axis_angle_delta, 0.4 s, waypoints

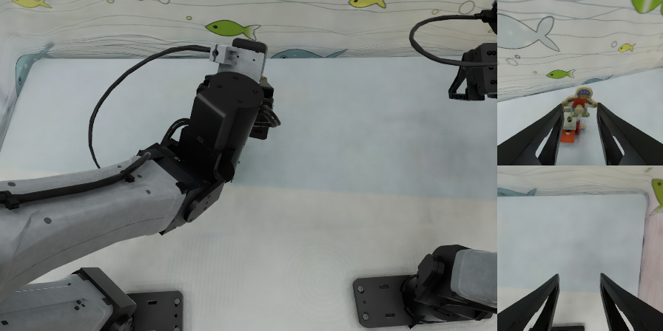R 282 -323 146, 29 -1 -96, -3 -100 0, 58. L 322 18 134, 89 -28 -36, -29 -96 2, 48. Camera -8 50 574, 40 -5 -92, -7 -100 3

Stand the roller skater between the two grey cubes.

right position: 0.0 0.0 0.0; rotation: 0.51 0.73 0.45 0.1; gripper: 5.8
left position: 0.8 0.4 -0.5; rotation: 0.01 -0.80 -0.60 4.4; gripper: 4.1
